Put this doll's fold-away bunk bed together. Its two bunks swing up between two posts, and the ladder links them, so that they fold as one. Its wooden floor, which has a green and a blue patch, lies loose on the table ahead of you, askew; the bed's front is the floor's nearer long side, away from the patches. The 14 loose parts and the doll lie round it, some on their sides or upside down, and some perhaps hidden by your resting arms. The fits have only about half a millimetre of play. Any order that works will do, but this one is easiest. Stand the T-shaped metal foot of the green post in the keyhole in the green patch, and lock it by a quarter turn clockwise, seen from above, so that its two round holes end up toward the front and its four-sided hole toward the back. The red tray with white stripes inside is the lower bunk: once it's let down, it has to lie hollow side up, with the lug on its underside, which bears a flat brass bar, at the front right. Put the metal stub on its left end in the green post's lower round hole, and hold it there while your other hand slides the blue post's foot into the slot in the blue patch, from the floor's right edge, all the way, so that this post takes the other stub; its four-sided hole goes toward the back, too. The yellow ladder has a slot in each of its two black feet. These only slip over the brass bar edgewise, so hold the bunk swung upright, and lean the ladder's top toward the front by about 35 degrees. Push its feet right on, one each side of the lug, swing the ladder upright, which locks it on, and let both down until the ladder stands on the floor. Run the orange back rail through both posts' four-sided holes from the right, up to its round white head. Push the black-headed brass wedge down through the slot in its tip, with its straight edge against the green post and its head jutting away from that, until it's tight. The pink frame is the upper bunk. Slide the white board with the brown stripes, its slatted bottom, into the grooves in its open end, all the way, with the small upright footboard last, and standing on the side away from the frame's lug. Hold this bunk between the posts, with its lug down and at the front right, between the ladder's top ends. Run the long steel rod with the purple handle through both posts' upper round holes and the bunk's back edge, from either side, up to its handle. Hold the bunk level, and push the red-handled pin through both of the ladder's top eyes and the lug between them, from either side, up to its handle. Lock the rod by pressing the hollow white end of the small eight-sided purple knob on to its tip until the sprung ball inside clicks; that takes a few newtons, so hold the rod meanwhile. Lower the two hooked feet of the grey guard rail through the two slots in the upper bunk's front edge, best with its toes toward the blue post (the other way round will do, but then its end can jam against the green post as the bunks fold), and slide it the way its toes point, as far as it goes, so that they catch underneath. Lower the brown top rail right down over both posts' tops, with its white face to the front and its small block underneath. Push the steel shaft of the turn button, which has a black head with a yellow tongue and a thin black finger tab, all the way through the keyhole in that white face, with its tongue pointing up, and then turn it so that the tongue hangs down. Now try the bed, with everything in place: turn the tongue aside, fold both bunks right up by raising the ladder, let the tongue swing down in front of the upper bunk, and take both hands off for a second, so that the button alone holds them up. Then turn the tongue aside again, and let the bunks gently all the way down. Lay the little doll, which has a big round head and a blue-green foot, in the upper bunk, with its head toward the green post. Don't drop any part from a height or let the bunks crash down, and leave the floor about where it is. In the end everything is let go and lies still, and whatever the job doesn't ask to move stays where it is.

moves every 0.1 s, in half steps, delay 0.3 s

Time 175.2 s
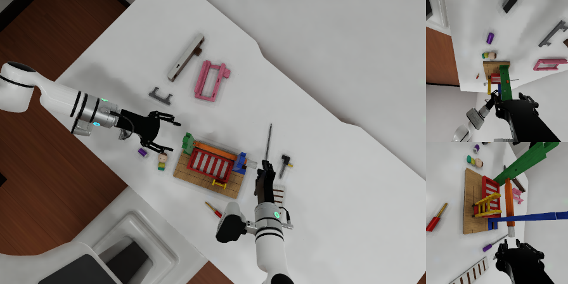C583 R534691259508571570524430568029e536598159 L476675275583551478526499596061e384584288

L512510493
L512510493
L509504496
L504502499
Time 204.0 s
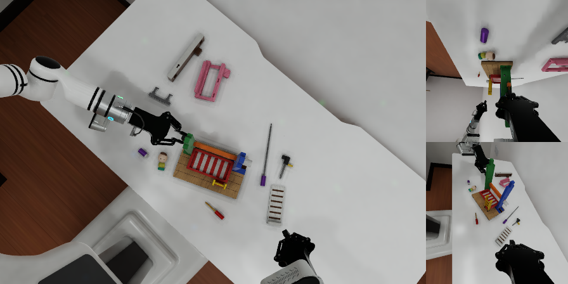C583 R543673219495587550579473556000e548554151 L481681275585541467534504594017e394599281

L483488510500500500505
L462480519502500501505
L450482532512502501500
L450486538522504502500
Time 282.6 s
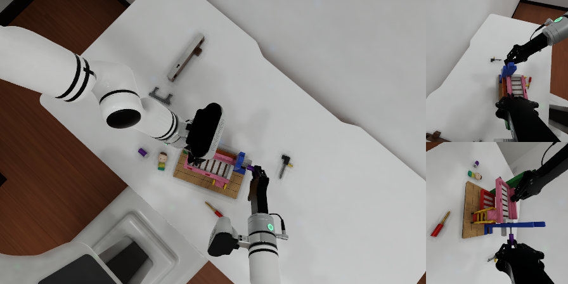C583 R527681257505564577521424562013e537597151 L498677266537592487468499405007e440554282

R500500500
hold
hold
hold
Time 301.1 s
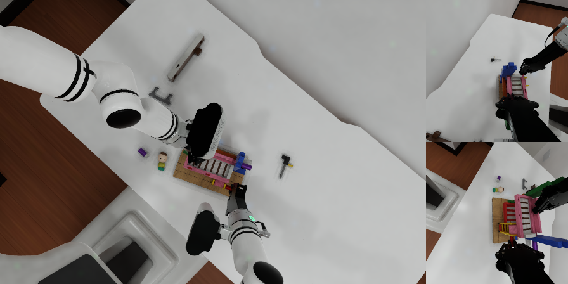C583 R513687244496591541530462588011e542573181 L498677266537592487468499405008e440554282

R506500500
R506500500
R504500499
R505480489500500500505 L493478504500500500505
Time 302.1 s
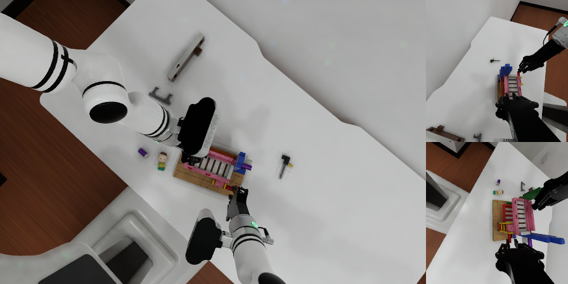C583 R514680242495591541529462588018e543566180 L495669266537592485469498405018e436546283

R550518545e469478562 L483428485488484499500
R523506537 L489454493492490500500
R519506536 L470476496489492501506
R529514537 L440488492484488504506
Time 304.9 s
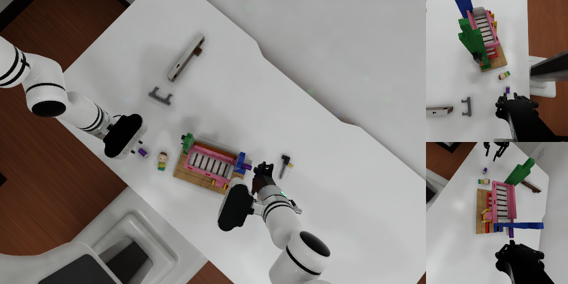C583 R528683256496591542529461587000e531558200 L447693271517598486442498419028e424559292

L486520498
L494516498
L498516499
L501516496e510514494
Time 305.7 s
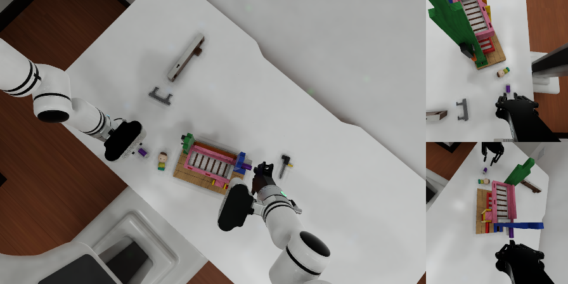C583 R528683256496591542529461587000e531558200 L445702271516598487438500422028e425567291

L496502499
hold
hold
L499512498501502502500
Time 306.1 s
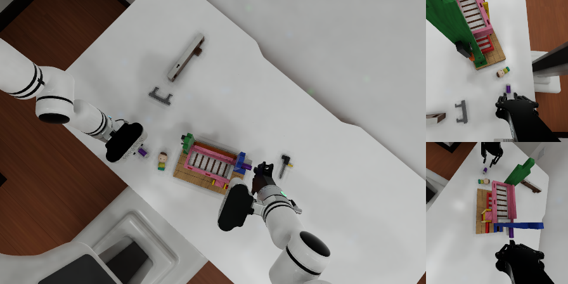C583 R528683256496591542529461587000e531558200 L445703271516598487437500423028e425569290

L499522498
L503516497
L501514496
L501516496e508514494
L501516496
L501514498502506501495
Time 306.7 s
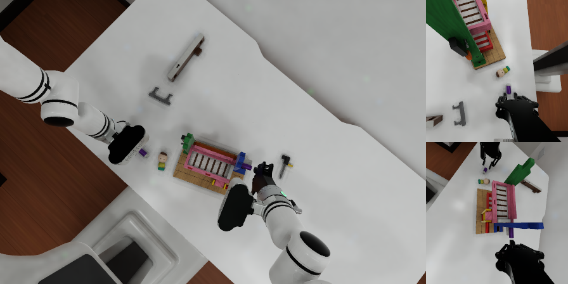C583 R528683256496591542529461587000e531558200 L445706271515598488436500423028e427571289

L501514498502502501495
L502508499e494510500
L504504499e486508505
L498506501498492501500
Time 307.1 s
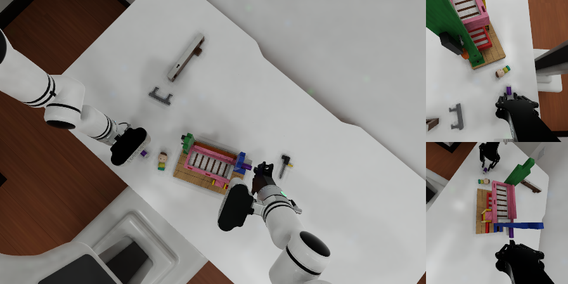C583 R528683256496591542529461587000e531558200 L445710270514598488436500423025e428574288

L497504503499498502494
L499502504500500500495
L498502501500500500479
L498502499500500500481
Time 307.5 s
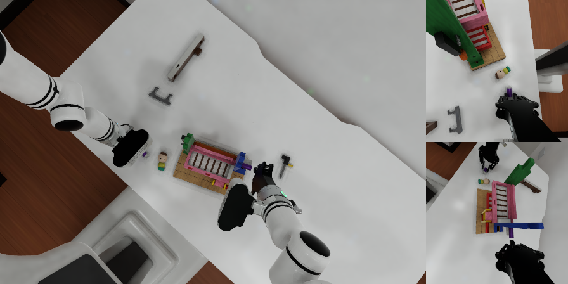C583 R528683256496591542529461587000e531558200 L446711270514598488436500424022e426576288

L498502501500500500486
L498502501500500500486
L498502501499500502487e507500496
Le509500496
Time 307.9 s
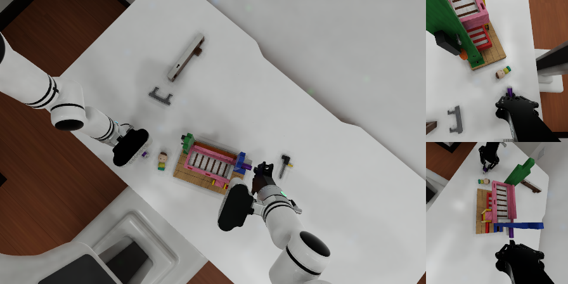C583 R528683256496591542529461587000e531558200 L446711270515598488436500424014e426576288

Le509500496
Le509500496
Le509500496
L498480501
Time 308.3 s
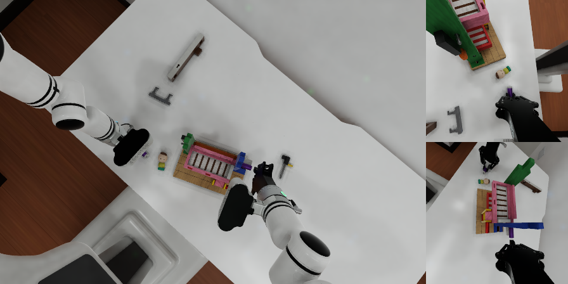C583 R528683256496591542529461587000e531558200 L446711270514598487435499424014e426576289

L498460501
L511432507502496499490
L520414510502494499490
L549420517502482499490
L569432527502470499490
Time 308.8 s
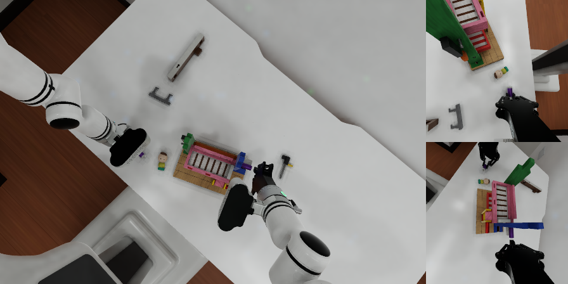C583 R528683256496591542529461587000e531558200 L444706269513598487436498423014e428570289

L578438525502468499490
L574442526502468499490
L568450518501474498490
L560460514501478498490
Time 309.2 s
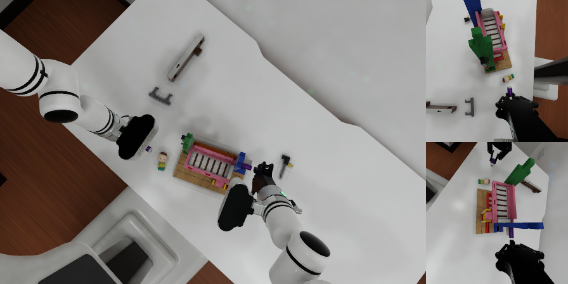C583 R528683256496591542529461587000e531558200 L454691273515598490450499413014e433556287

L539478509502488499490
L525490501
L516498496
L516498496
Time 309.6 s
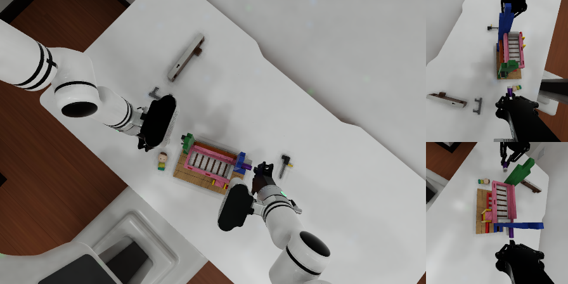C583 R528683256496591542529461587000e531558200 L466682276517598494467500406014e437548284

L516498494
L511498497
L504500499
hold
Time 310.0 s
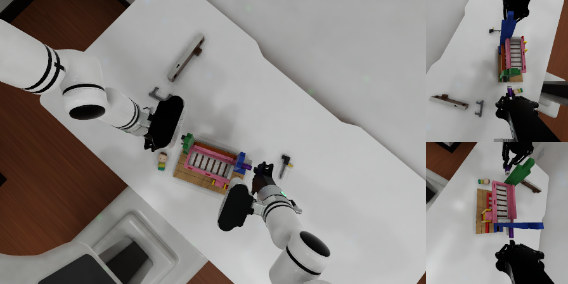C583 R528683256496591542529461587000e531558200 L469681275517598494468500405014e439548282

hold
R498500499 L504498499
R496500501 L507498498
R494502500498502501500e491498510 L509498496
R491502502e489498511 L511498497
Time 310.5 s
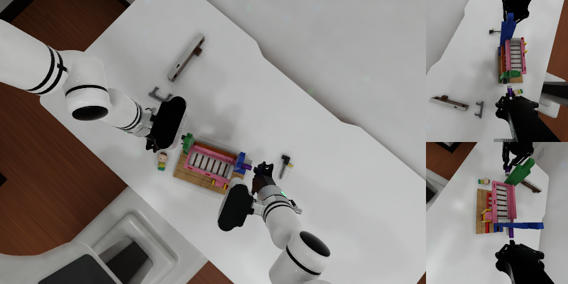C583 R528682257496591542529461587000e531558200 L470681275517598494467500405014e440548282

R490500506 L511498497
R495500503 L507498498
L504500499
hold
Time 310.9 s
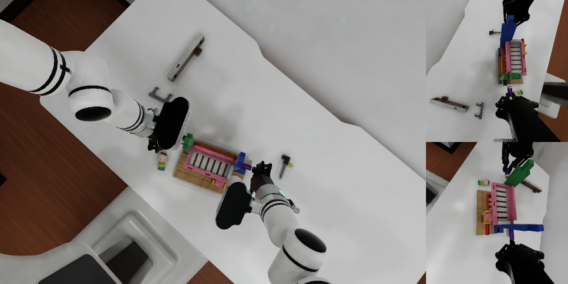C583 R527683257496591541530462587000e530557201 L471681275517598494467500405014e440548281

hold
hold
hold
hold
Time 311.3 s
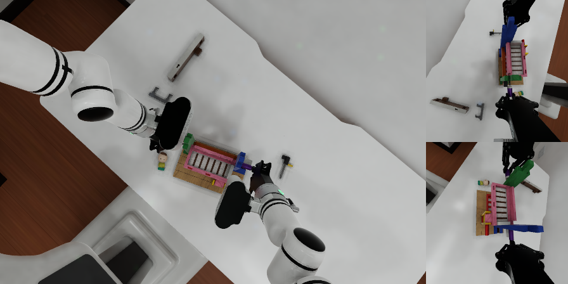C583 R527683257496591541530462587000e530558201 L472681275518598495467501405014e440548281

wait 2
L501500498
L501500496498500499490
L502500499e495502505
L503500503
L504498501
L504498499
L504500499
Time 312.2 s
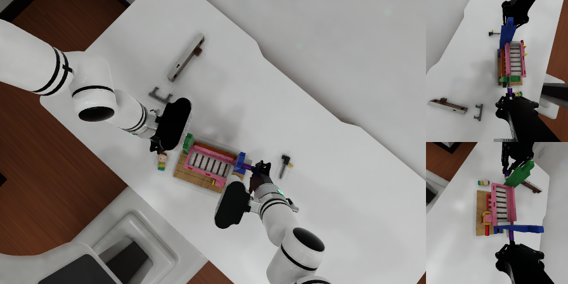C583 R526683257496591541530462588000e530558201 L473681274518598493467499405014e440548281

L504500499
L507498498
L509498498
L509498498
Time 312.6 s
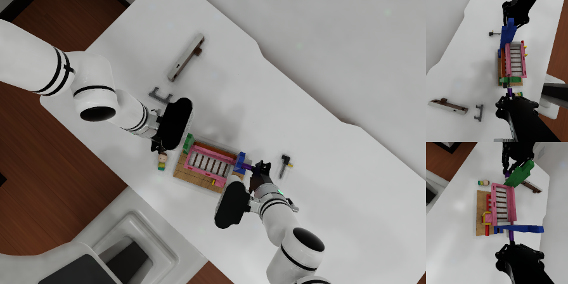C583 R526683257496591541530462588000e530558201 L473681274518598493467500405014e440548281

L509498496
L509498496
L509498498
L509498498
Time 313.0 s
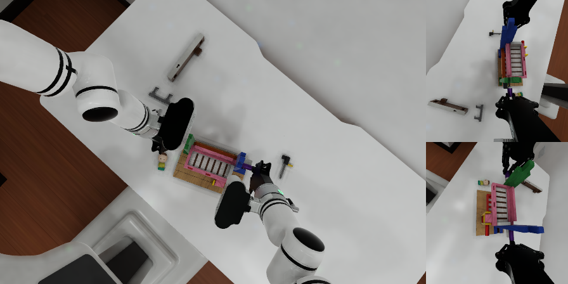C583 R527683257496591541530462588000e530558201 L473681274517598494468499405014e441548281

L509498498
L509498498
L507498498
L507500498
L509498498
L509498498
L507498498
L507498498
L509498498
L509498498
L509498498
L507498498
L507498498
L509498498
L509498498
L509498498
L506498500
L502498501
L499498502
L496498505
L490500506
L490500506
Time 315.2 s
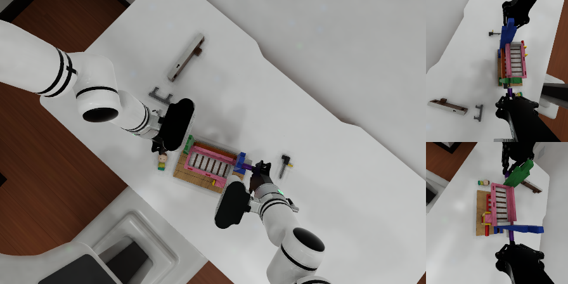C583 R526683257496591541530462588000e530558201 L474681274517598493467499405014e441548281

L495500505
L495500505
L495500503
L497500503
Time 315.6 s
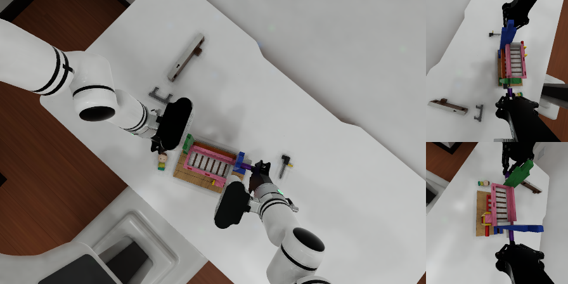C583 R526682257496591541530462588000e530558201 L473681274518598493467499405014e440548282

L497500503
L497500503
L497500503
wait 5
L500500500
L502500501
L502500499
hold
L503500497
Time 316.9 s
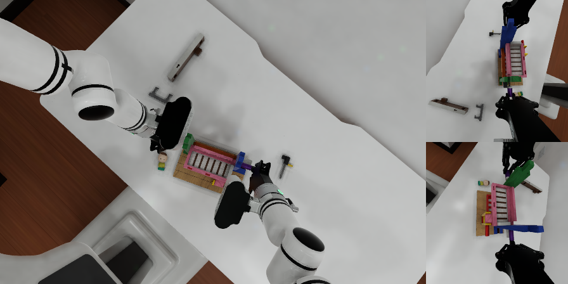C583 R526683257496591541530462588000e530558201 L473681275518598494467500405014e440548282

L503500497
L502502499
hold
hold
L502500501
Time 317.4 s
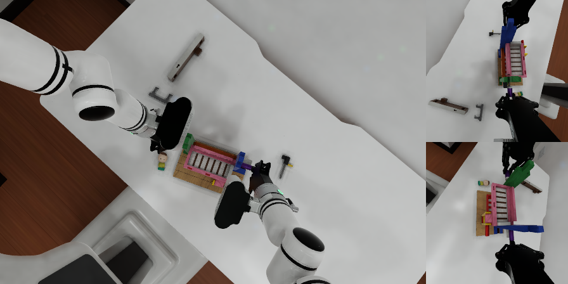C583 R526683257496591541530462588000e530558201 L473681274518598493467500406014e440548282

L504500501
L502498501
hold
hold
L501498496
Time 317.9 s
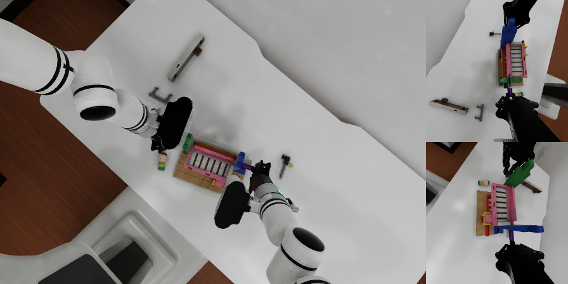C583 R526683257496591541530462588000e530558201 L473681275518598494467500405014e440548281

L501498496
L502500499
hold
L502502499
L502504499
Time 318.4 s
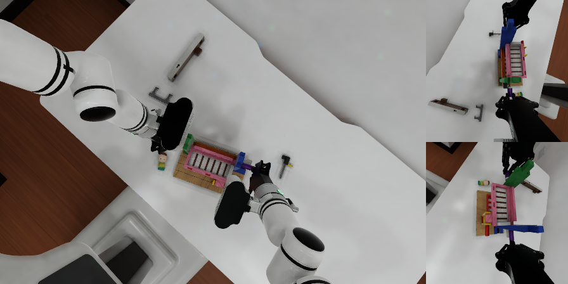C583 R526683257496591541530462588000e530558201 L473681274518598494467500405014e440548281

L502502501
hold
hold
L499500498
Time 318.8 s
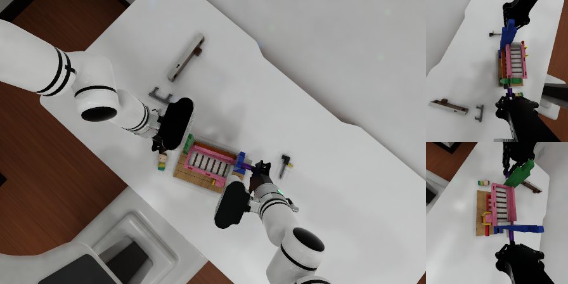C583 R526683257496591541530462588000e530558201 L474681274518598494467500406014e441548281

L501500498
hold
L502500499
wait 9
R498500501 L504498499
R496500501 L507498498
R494500500 L511500497
R494500500 L513500497
R493500502 L514500495
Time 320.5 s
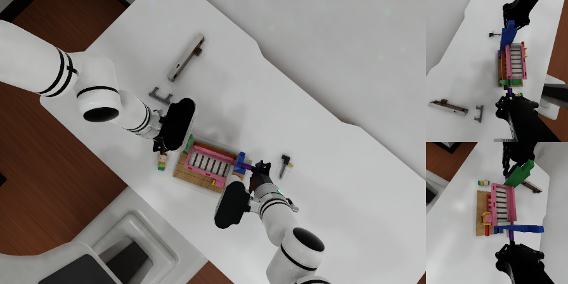C583 R526683257496591541530462588000e530558201 L474681274518598494467500405014e441548281

R491500502 L514498495
R494500500 L506500500
R493500502
R493500502
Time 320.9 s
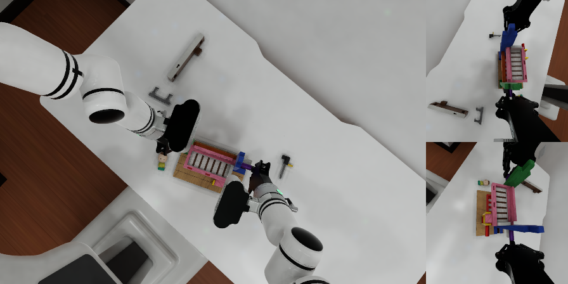C583 R526683257497591541530462588000e530558201 L476681273517598494467499405014e442549280

R494500500
R496500501
R496500501
R496500501
R496500501
R496500501
R496500501
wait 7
L502498499502500499514
L502498499502500499507
L502498499
L503500503
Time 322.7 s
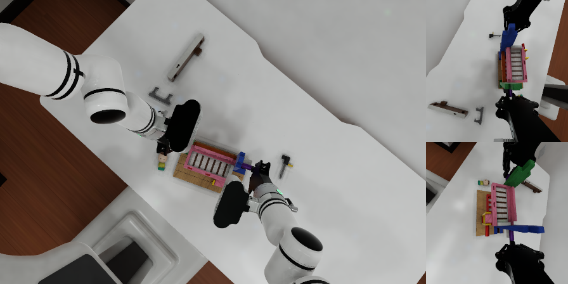C583 R526683257497591541530462588000e530558201 L476681273517598494468500405015e442549280

L503500503
hold
R516500494 L497476503500500500505
R533498486 L493452504500500500505
